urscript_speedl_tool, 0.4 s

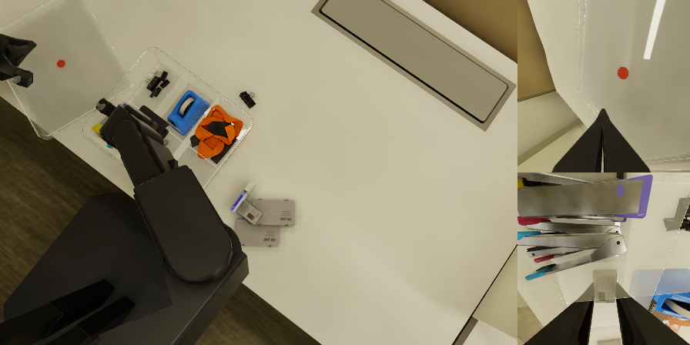R -232 804 172, 5 100 7, 60 -9 79, 29. L -515 779 386, 42 71 56, -43 70 -57, 0. Camera 832, 0 99 12, 100 0 0

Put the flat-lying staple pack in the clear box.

speedl(in_tool([0.000, 0.002, -0.001, 0.00, 0.01, 0.02]), a=5) # right
rq_move(143) # right
speedl(in_tool([0.000, 0.000, 0.000, 0.00, 0.00, 0.00]), a=5) # left
rq_move(255) # left
